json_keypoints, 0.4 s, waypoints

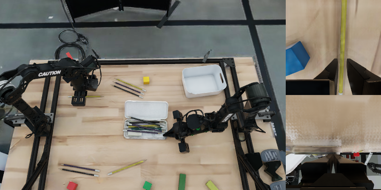R -35 -108 21, -8 87 -49, -100 -9 0, 0. L 179 286 33, -1 1 -100, -100 1 1, 11. Camera -302 -3 1035, 42 0 -91, -2 -100 -1
{"right": {"points": [-25.5, -211.7, 79.9, -25.2, -106.6, 21.2, -45.1, -108.5, 21.2]}, "left": {"points": [179.9, 284.7, 152.7, 163.6, 286.6, 32.9, 194.7, 286.2, 32.6]}}

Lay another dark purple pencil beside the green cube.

{"right": {"points": [-25.8, -212.8, 79.5, -25.2, -109.6, 17.4, -45.1, -111.5, 17.3]}, "left": {"points": [197.4, 233.1, 182.4, 183.1, 229.6, 62.3, 213.8, 228.8, 62.6]}}
